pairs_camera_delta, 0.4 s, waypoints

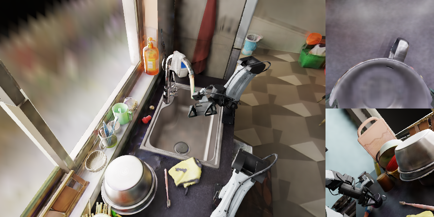R 178 31 980, -61 43 -66, -69 11 71, 98. L 78 540 763, -44 54 72, 31 -66 68, 77. Camera 982, 0 -68 -74

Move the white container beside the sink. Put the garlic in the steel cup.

R: position x=+0 y=+0 z=+0 rotation rx=-0.1 ry=+0.2 rz=+0.0 grip=+1 | L: position x=+9 y=-3 z=+16 rotation rx=+3.4 ry=+1.5 rz=-0.8 grip=+22
